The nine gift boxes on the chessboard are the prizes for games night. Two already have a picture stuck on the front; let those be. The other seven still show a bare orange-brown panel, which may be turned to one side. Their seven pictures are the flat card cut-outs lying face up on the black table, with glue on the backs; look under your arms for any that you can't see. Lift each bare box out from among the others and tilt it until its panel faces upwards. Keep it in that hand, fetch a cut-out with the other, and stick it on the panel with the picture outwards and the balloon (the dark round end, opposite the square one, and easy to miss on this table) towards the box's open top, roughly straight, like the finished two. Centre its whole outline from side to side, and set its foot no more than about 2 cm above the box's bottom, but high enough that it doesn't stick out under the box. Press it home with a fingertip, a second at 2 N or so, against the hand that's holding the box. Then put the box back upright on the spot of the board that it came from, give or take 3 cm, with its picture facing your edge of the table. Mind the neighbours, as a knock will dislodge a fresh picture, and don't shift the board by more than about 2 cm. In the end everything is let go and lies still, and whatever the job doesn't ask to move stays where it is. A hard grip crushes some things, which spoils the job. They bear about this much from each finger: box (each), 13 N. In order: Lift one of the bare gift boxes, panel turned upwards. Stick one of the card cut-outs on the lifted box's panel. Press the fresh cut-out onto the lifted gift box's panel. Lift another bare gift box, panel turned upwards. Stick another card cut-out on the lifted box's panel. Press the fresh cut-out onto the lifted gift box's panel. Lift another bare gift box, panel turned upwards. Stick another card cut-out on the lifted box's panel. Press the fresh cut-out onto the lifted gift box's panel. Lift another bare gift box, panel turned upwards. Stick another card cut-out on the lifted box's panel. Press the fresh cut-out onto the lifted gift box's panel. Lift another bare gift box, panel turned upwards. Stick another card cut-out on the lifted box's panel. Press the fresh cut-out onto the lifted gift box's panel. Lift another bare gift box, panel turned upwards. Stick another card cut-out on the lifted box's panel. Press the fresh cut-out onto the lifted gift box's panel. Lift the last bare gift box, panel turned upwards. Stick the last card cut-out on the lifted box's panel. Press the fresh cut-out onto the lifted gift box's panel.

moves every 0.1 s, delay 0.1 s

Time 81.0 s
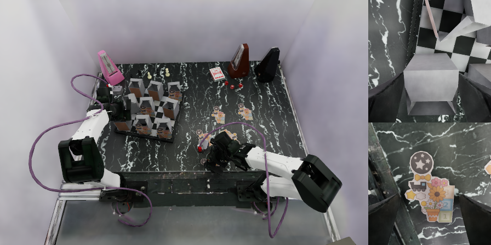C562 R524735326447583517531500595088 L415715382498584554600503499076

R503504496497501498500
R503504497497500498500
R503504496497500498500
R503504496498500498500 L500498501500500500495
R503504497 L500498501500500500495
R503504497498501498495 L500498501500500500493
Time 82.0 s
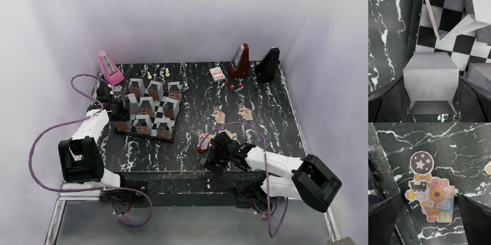C562 R524735326447583517530499595083 L415715381498585553600503499064

R504504498498502498493 L500499502501500500495
R504504498498502498493
R504504498498502499495
R504504499498502498493
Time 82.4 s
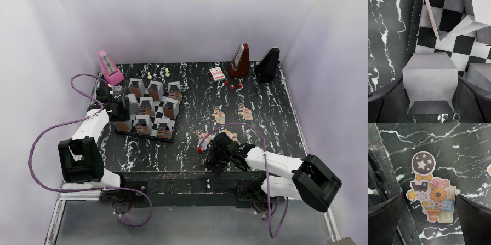C562 R524735325447583516530500596077 L415715381498584554600503499062

R504504499499502498493 L500499501500500500507
R504504499499501498495
R505504498499501498493
R505504498499501498495
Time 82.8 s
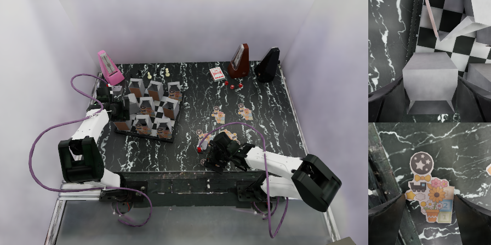C562 R523735325447583517530500595072 L415715382498584554600503499062

R505504498499501498495
R503502500499501499507 L500495498
R502499502500501501500 L500489496498500499500
R501499502 L503476491495500497500
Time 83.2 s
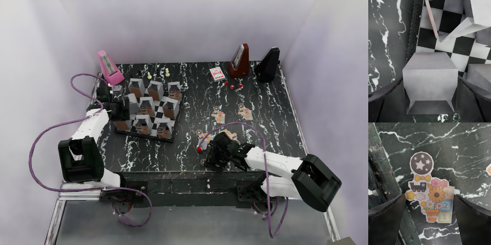C562 R523735325447583517530500595071 L415715382498584554600503499062

R501499501 L506465486492500494500
L507471484492500494500
R500498500 L509471481491500491500
R500498501 L510472477489499489500
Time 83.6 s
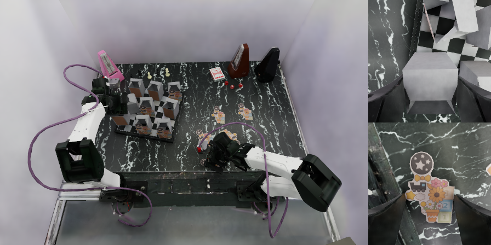C562 R523735325447583517530500595071 L416704383500585553600501499062

R500498501 L511464479489498487500
R500497501501500501500 L515461484489496486500
R500497501 L521466484487495485500
R500497501 L525470483486495484500
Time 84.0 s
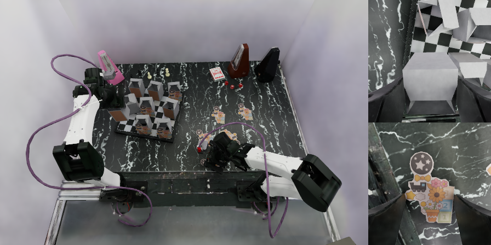C562 R523735325447583517530500595071 L417692382505586551600494501062

R500497501 L522483482487496487500
R500497501 L530488483486497486500
R500496501501500502500 L540492484485497485500
R500496501 L549489489485497483500
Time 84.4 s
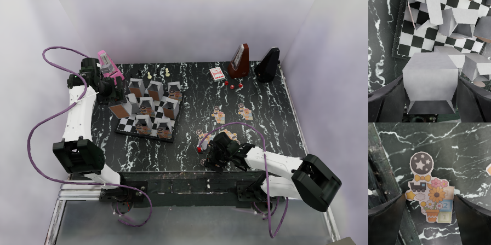C562 R523735325447583517530500595071 L422682381512589544598482508062

R500496501 L554492490485496483500
R499496501 L554495489484495483500
R498495502502500503500 L554498488483495484500
R497496503502500503500 L539500489486496488500
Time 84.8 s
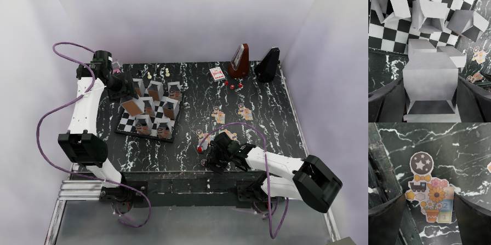C562 R524735325448584517530500595071 L435679382522590537595472512062

R496495503502500503500 L538502489486496488500
R495496503502500503500 L540502488485496488500
R495496503 L547501490484496487500
R496496503 L539501490487498490500
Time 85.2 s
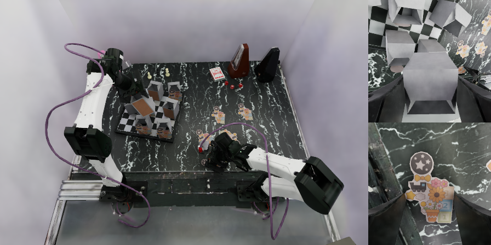C562 R525735325447583517531500595071 L448679382530591527591464520062

R496496503 L541503488486498490500
R496497503 L540502487485497490500
R497497503 L546501489484497489500
R498498502 L537502490486498491500
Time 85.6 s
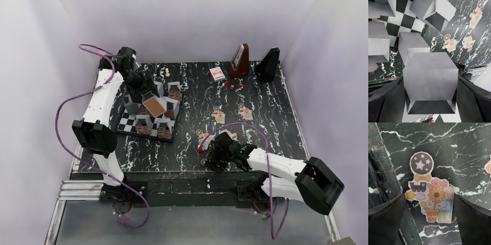C562 R524734325446582518531500595071 L459680381535591520588460524062

R498498502 L539504487485498491500
R498498502 L539503486484497491500
R498497502 L546502487483496490500
R498497502 L537502487486497492500
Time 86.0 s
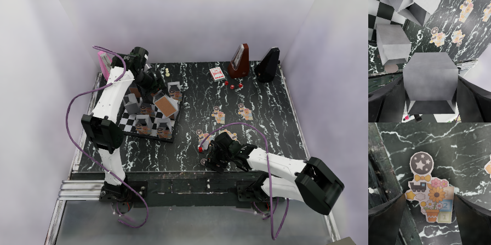C562 R524734325446582518530499595071 L472681381542590511585457531062

R498497502 L539504485484498492500
R498497502501500502500 L539503485484497492500
R498497502 L544502487483497491500
R498497502 L534503487485497493500
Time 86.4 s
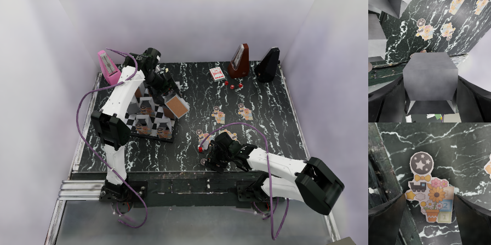C562 R524734325445582518531499595071 L484683380547588503581455537062

R499498501 L537504485484498493500
L538503484483497493500
L544502486482497492500
L534503486484498493500
